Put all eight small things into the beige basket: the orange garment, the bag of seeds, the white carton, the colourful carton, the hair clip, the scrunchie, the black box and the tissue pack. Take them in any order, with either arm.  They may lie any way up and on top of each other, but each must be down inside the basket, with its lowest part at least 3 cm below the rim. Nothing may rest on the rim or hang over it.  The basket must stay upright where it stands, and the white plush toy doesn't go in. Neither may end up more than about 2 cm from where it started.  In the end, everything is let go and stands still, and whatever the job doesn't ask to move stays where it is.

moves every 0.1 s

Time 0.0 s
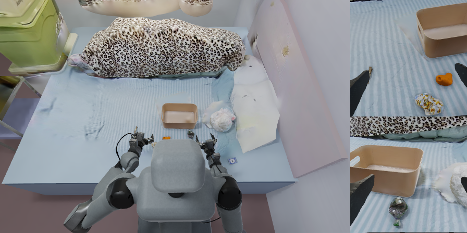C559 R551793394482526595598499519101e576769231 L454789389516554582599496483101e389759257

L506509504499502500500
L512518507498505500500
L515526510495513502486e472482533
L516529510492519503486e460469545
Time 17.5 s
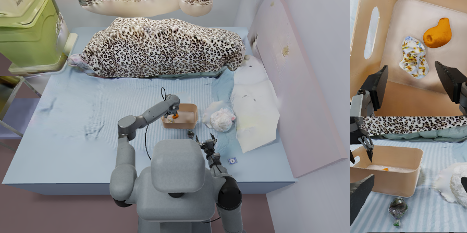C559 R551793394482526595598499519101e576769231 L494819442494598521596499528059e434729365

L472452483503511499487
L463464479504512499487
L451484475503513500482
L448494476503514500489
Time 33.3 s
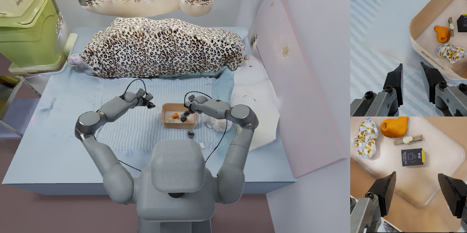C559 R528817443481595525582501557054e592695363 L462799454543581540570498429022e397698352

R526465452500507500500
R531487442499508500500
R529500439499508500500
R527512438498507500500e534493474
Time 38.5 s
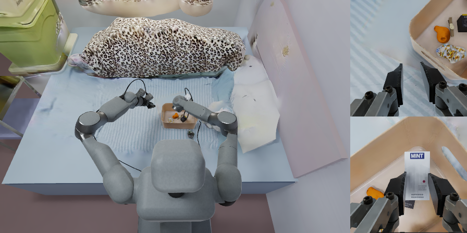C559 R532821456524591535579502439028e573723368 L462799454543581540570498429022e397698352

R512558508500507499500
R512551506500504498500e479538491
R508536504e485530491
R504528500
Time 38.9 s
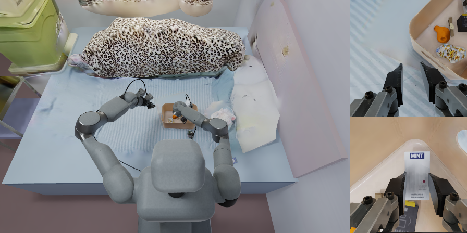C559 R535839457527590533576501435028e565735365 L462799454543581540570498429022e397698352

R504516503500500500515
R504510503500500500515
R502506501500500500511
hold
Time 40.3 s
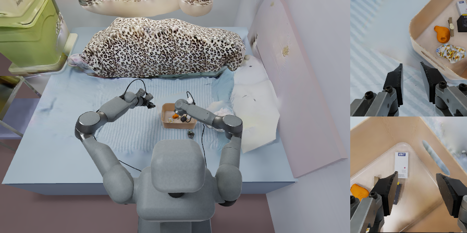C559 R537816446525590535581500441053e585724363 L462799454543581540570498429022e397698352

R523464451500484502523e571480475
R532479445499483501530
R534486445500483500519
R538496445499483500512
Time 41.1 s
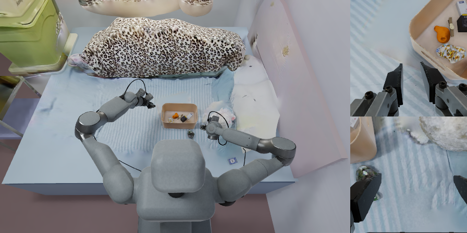C559 R568810406506590543599501483087e632712323 L462799454543581540570498429022e397698352

R545515446498485500500
R545517446497485500500
R545516447498485500500
R546517448498486500500
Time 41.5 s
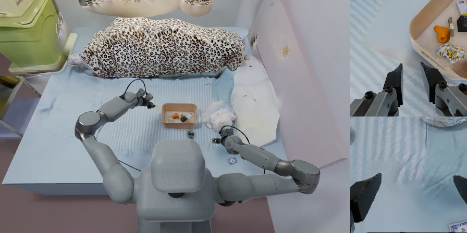C559 R585816387496591542600501507087e642705293 L462799454543581540570498429022e397698352

R547518447498486499500
R548518449498487499500
R549519449498489500500
R547520453498493500500e494473468
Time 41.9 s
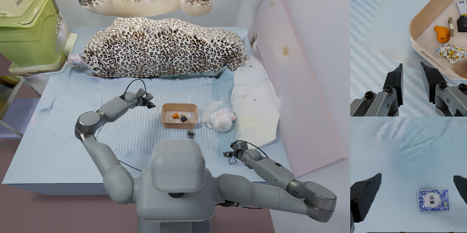C559 R602822366488591540597501526087e641698269 L462799454543581540570498429022e397698352

R545521456498497499500e495474481
R534519468
R526519477
R512511488
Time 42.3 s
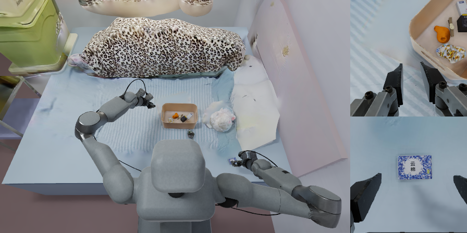C559 R613829355488592538596501528087e640692266 L462799454543581540570498429022e397698352

R505505494
hold
hold
R497510503500499500500
R495520506
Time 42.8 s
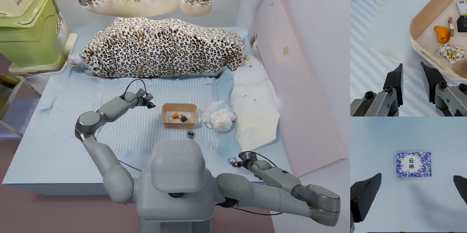C559 R613832356488592538596501529087e640693268 L462799454543581540570498429022e397698352

R494530508500498500500
R496534510
R498528508
R500520506
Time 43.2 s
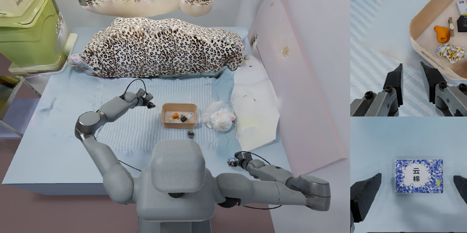C559 R611843360487591538595501531087e642700279 L462799454543581540570498429022e397698352

R501513503500501500491
R501510502500500500491
R501506500499500500464
R501503500499500500468
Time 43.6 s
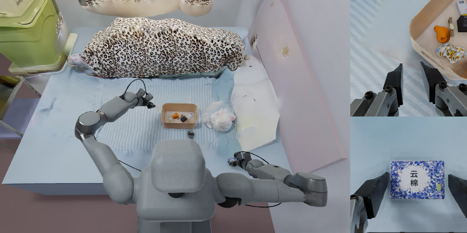C559 R611846361487591538595501530064e643702283 L462799454543581540570498429022e397698352

R500501499500500500478
R500500500500500500493
R500500500500500500495
R500500499500501500495
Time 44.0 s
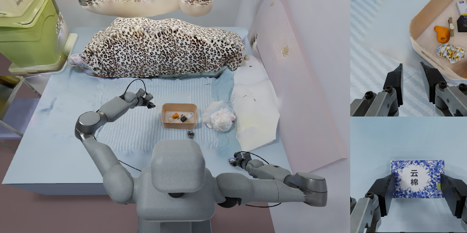C559 R611847361487591538595501530054e643701282 L462799454543581540570498429022e397698352

R498488500500500500494
R495476501500500500504
R483463514
R471457525
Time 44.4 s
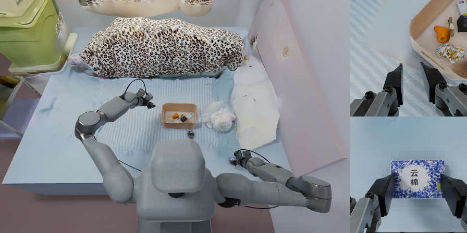C559 R608838362488592536595501530054e642699278 L462799454543581540570498429022e397698352

R457457536
R453461541
R447466544
R447469546
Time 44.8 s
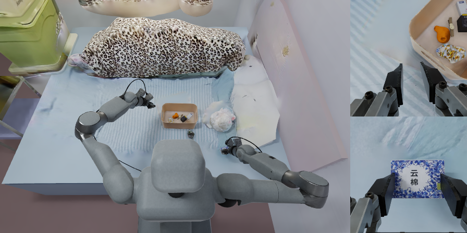C559 R591824377488592537596501529054e642703285 L462799454543581540570498429022e397698352

R447474546
R448475546
R448478546
R450479547
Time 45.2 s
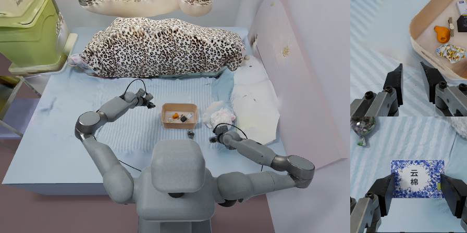C559 R570816395487592537595501530054e640710305 L462799454543581540570498429022e397698352

R450481548e480521555
R451482548e475519554
R450485547
R451488546
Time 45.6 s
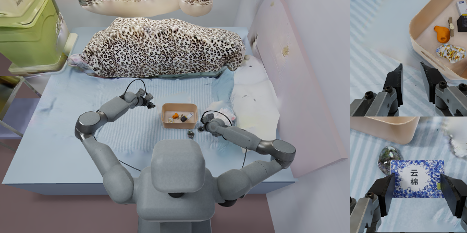C559 R550811413487592537595501530054e630717328 L462799454543581540570498429022e397698352

R451489549
R452492549
R453498549e452494550
R453502550e448490548
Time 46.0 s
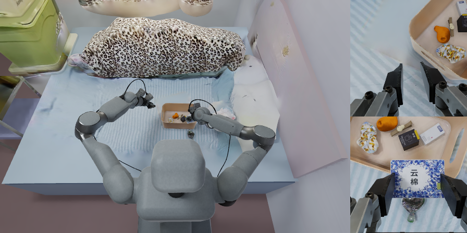C559 R529810431486592537595502531054e612719348 L462799454543581540570498429022e397698352

R457511550
R459518549
R465532544
R470543539e441511523
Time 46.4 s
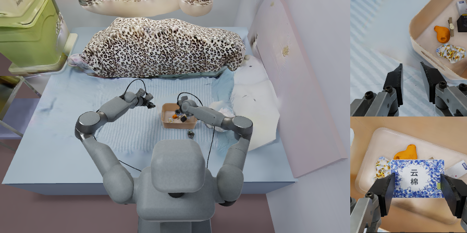C559 R511818450485591538595502532054e591722362 L462799454543581540570498429022e397698352

R483550529e449512515
R493549524
R501538516
R502529507
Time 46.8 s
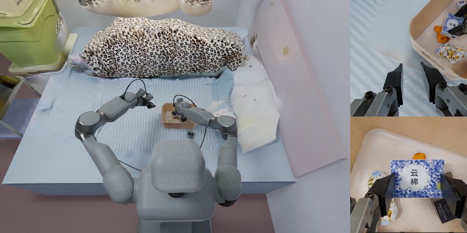C559 R507835457487592538595501531054e575728366 L462799454543581540570498429022e397698352

R502518505500501500520
R501513504500501500520e489500502
R502507503500501500515e493497502
R502501503
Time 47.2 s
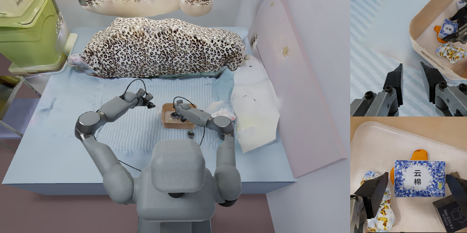C559 R507840457487592537595501530072e572729366 L462799454543581540570498429022e397698352

R501497504
R500498502
R500498501
hold
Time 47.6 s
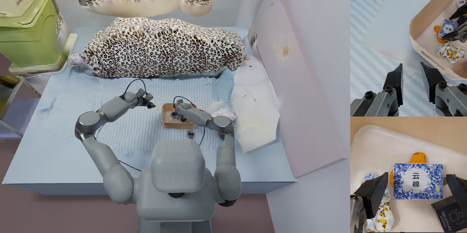C559 R507840458487592538595501530072e572729367 L462799454543581540570498429022e397698352

hold
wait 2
R501488498
R502477496
R502461489500499500500
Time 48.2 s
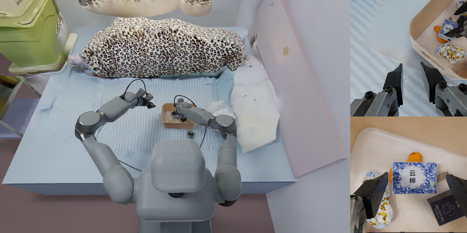C559 R509834457488592538596501529072e576725366 L462799454543581540570498429022e397698352

R501451481
R503450466500495500500
R505453455499493500500e543462491
R509466442498491500500e544465487
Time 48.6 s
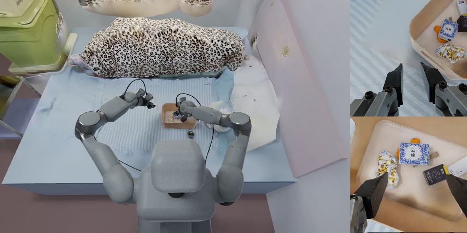C559 R512815443486592536594501534072e592714363 L462799454543581540570498429022e397698352

R512475439498490500500
R514489433497490499500
R514496432498490499500
R513503431498490499500
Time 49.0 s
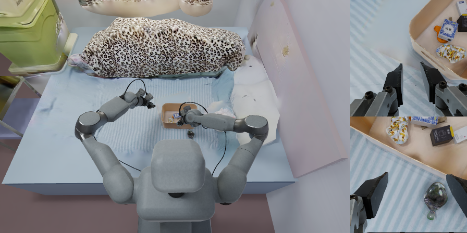C559 R518811418483593532589501545072e607707354 L462799454543581540570498429022e397698352

R515508432498490499500e530491478
R514511432498490499500e526492479
R516513433498490499500
R516515433497491499500
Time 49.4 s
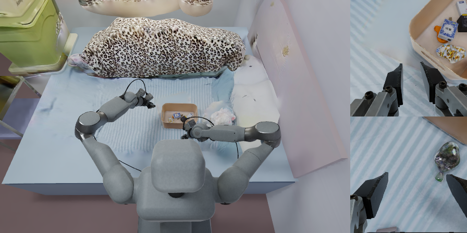C559 R524815393481594528583500556072e618705345 L462799454543581540570498429022e397698352

R515516433497491499500
R515517432497491499500
R515518431497492499500
R514519436497494499500
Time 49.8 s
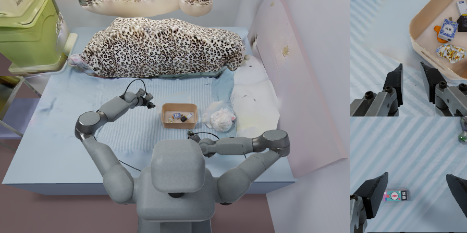C559 R530822368480595524576499565072e626707335 L462799454543581540570498429022e397698352

R513520440497496500500
R509519455498498500500
R506519466
R502511483
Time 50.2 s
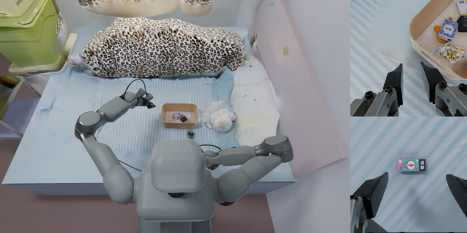C559 R533828353479595522574500567072e629711331 L462799454543581540570498429022e397698352

R501505492
hold
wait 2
R498511502
R495522505
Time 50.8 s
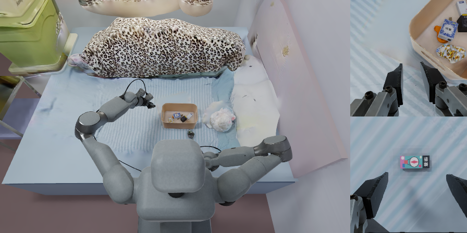C559 R532831352479595522574501567072e628713332 L462799454543581540570498429022e397698352

R494532507
R493536508
R495529507
R497521505
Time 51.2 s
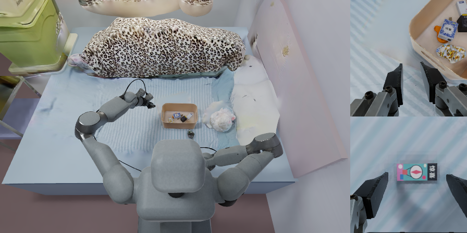C559 R530843355479595522574501567072e622719338 L462799454543581540570498429022e397698352

R498513504500500500493e497511501
R498510503500500500493e498509499
R499505501500500500466
R499503500500500500469
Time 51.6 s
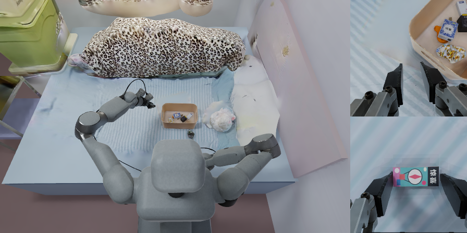C559 R529846356480595522574501567054e621722338 L462799454543581540570498429022e397698352

R498501500500500500479
R499500500500500500489
R500500500500500500489
R500500500500500500489
R500488502500500500504
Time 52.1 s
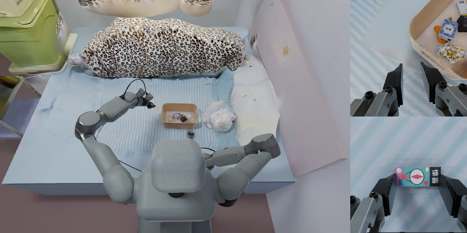C559 R529846356480595522574501567049e622721338 L462799454543581540570498429022e397698352

R500476503
R497460518500502501500
R494452529500503500500
R491451548500509499500
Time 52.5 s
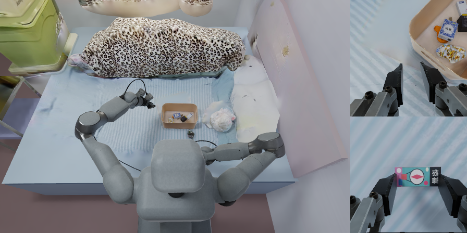C559 R529832362482596520578502563049e623715338 L462799454543581540570498429022e397698352

R488455556499514498500
R486460567499517498500
R487465569498520498500
R488470571498521497500
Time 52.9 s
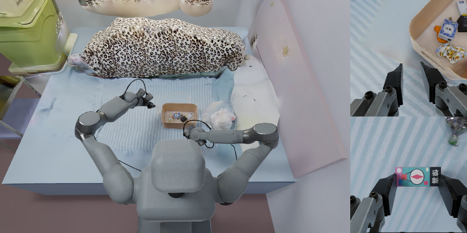C559 R525818385490598517591502540049e615709348 L462799454543581540570498429022e397698352

R487472572498522498500
R487475573497522499500
R488478574496522498500
R488484575496522499500e457511524
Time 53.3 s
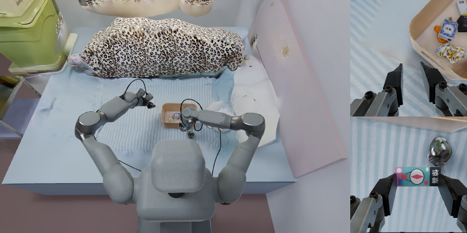C559 R520810411497599513599501511049e599707360 L462799454543581540570498429022e397698352

R488490575496523499500e454521521
R488509568495524501500
R487523563495523501500
R495544548495520500500
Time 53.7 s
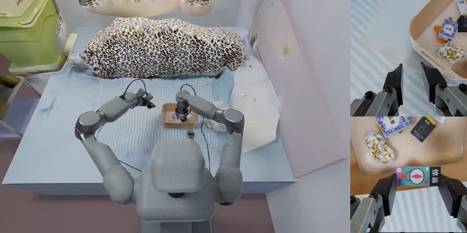C559 R514814437499600506598502480049e579716367 L462799454543581540570498429022e397698352

R498557535496516500500e448554499
R503561515497510500500e464556491
R499559499497506502500
R501541497
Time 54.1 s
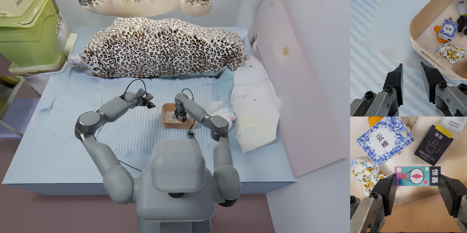C559 R514836443499600504595502469049e564733366 L462799454543581540570498429022e397698352

R502527497
R502517499500500500515e494514495
R502513498500500499515e495513495
R498506497499501501511
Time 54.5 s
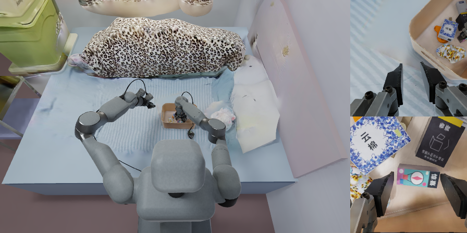C559 R515843442499600504595502469061e561737365 L462799454543581540570498429022e397698352

R498501499
hold
hold
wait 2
R500488500
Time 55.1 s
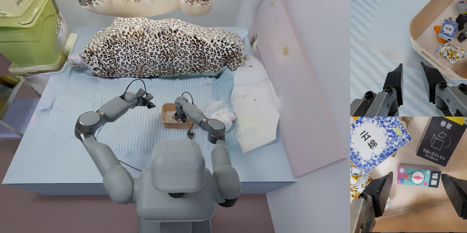C559 R515843442499600503595502468062e562737365 L462799454543581540570498429022e397698352

R500476499
R501457500502499500500
R501445498503497499500
R504439490507493499515
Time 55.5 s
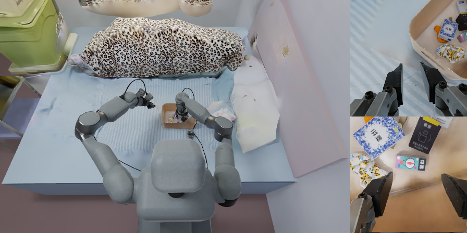C559 R517827440501600505595501470064e572732365 L462799454543581540570498429022e397698352

R507439482509490499515e553484494
R515457468509489499518e559489486
R517473460510490499510
R525499450510489498506
